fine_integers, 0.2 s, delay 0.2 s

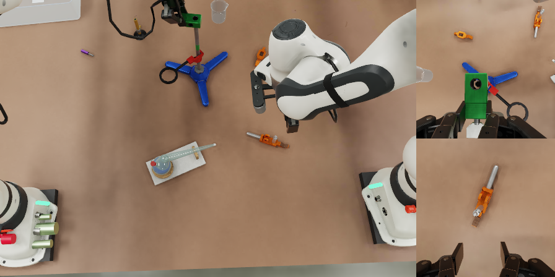R 202 -247 110, -20 -14 -97, 98 -3 -19, 54. L 446 43 292, -5 -25 -97, -98 20 0, 31. Camera -185 -6 1067, 34 0 -94, -5 -100 -2
20234,-24706,10959,-21971,-21634,3746,5450,44575,4253,29153,18597,-22702,2468,3066

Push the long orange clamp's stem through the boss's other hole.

17883,-24124,8352,-25054,-19256,987,5430,44587,4271,29146,18597,-22706,2468,1
